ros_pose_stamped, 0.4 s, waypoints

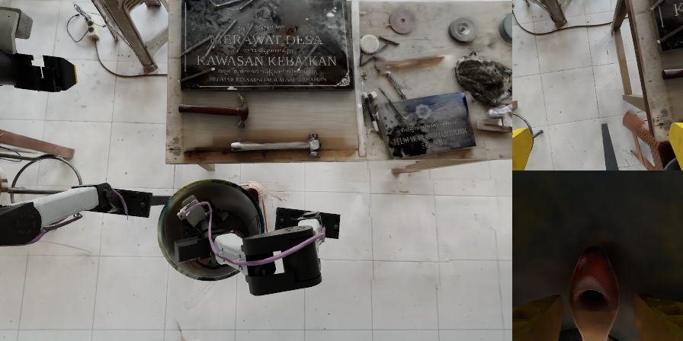R 9 57 0, 53 47 -70, 67 -74 1, 47. L 276 349 317, 45 -2 -89, -1 -100 2, 94. Camera 59 -98 817, 12 -3 -99, 11 -99 4
right_pose: {position: {x: 0.0095, y: 0.0566, z: 0.0000}, orientation: {x: -0.859, y: -0.335, z: -0.364, w: 0.134}}
right_gripper: {position: 0.0469}
left_pose: {position: {x: 0.2764, y: 0.3494, z: 0.3169}, orientation: {x: 0.972, y: -0.003, z: 0.233, w: 0.010}}
left_gripper: {position: 0.0941}

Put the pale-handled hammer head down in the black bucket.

right_pose: {position: {x: 0.0095, y: 0.0573, z: 0.0413}, orientation: {x: -0.861, y: -0.334, z: -0.359, w: 0.135}}
right_gripper: {position: 0.0480}
left_pose: {position: {x: 0.2763, y: 0.3492, z: 0.3171}, orientation: {x: 0.972, y: -0.006, z: 0.235, w: 0.007}}
left_gripper: {position: 0.0944}
